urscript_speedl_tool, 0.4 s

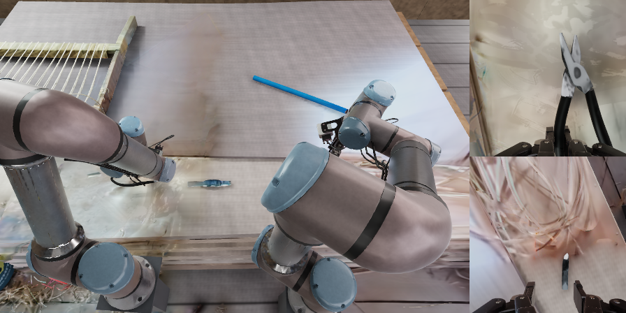R 351 821 559, -12 99 6, -46 0 -89, 47. L -353 1024 591, -13 99 3, -16 1 -99, 13. Camera 1063, 2 84 55, 100 -2 0

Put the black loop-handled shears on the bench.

speedl(in_tool([0.000, 0.000, 0.000, 0.00, 0.00, 0.00]), a=5) # right
rq_move(117) # right
speedl(in_tool([0.000, -0.001, 0.005, 0.00, 0.00, 0.00]), a=5) # left
rq_move(254) # left
